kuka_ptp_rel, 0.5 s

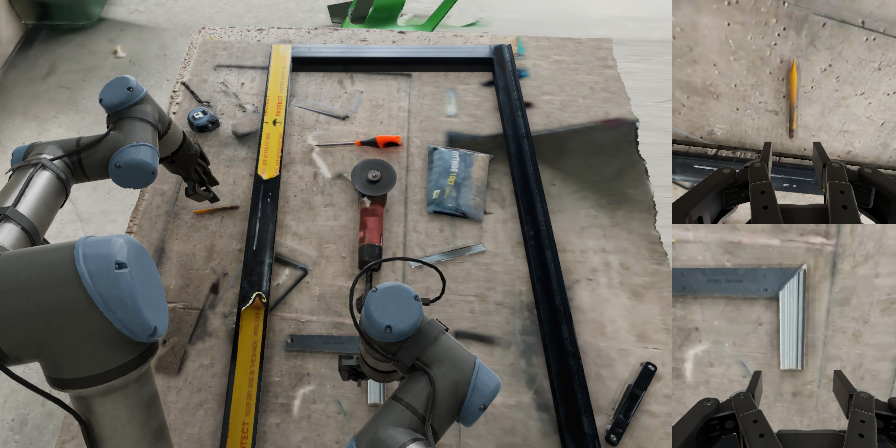R joints -40 -88 -132 -50 89 47, 353 -93 87, 1 -2 -100, 4 -100 2, 65. L joints -75 -129 -78 -65 72 -87, 744 275 80, 6 -32 -95, 98 21 -1, 39. Camera 75 -35 1014, 54 4 -84, 6 -100 0

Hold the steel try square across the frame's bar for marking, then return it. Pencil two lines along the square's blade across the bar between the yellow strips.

R: PTP_REL {A1 -0.04, A2 3.58, A3 3.51, A4 -7.09, A5 0.02, A6 -0.04}
R: GRIP(65.8)
L: PTP_REL {A1 0.04, A2 2.02, A3 2.62, A4 -4.66, A5 0.01, A6 0.03}
L: GRIP(39.3)
